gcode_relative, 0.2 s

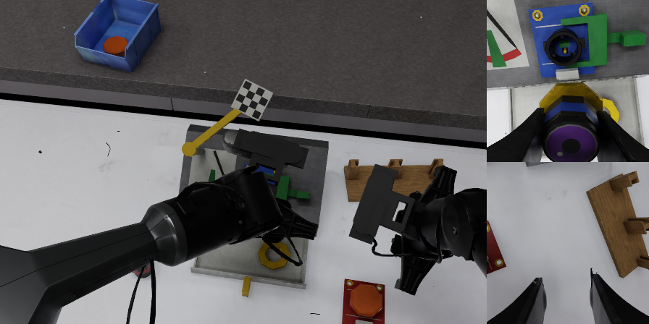R 389 -200 128, 45 11 -88, 88 -22 42, 31. L 379 0 124, 47 2 -88, -12 -99 -9, 34. Camera 18 -46 758, 57 10 -81, 18 -98 0

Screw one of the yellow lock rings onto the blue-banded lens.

T1 G91 G1 X7.9 Y-7.3 Z-3.6 A-3.2 B-1.3 C2.3 S29.6
T2 G91 G1 X1.7 Y0.6 Z-5.2 A0.4 B0.4 C0.2 S0.0
